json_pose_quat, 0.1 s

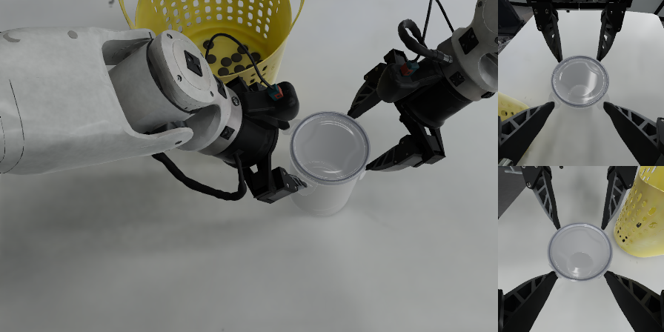R 448 -146 125, -12 57 -82, 98 20 0, 73. L 430 -46 132, 11 -57 -81, -98 -19 0, 82. Camera 98 11 809, 42 -1 -91, -2 -100 0
{"right": {"position": [0.448, -0.146, 0.125], "rotation": [0.236, -0.605, -0.737, -0.191], "gripper": 0.073}, "left": {"position": [0.430, -0.046, 0.132], "rotation": [0.194, 0.736, -0.604, 0.236], "gripper": 0.082}}

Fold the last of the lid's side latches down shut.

{"right": {"position": [0.448, -0.146, 0.124], "rotation": [0.233, -0.605, -0.736, -0.193], "gripper": 0.067}, "left": {"position": [0.429, -0.046, 0.125], "rotation": [0.193, 0.738, -0.604, 0.232]}}
